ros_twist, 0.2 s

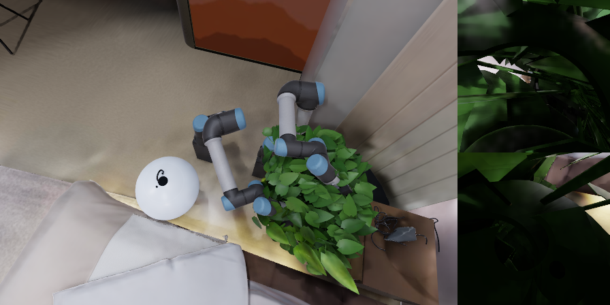R 427 490 442, -23 80 -56, 37 -46 -81, 50. L 325 640 604, 8 79 -61, 47 -57 -67, 11. Camera 734 191 1629, -39 -13 -91, -31 95 0

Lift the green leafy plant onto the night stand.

right_twist: {linear: {x: 0.033, y: -0.230, z: 0.090}, angular: {x: -0.41, y: -0.28, z: 0.00}}
right_gripper: {position: 0.050}
left_twist: {linear: {x: 0.111, y: 0.162, z: -0.012}, angular: {x: 0.02, y: 0.02, z: 0.14}}
left_gripper: {position: 0.000}
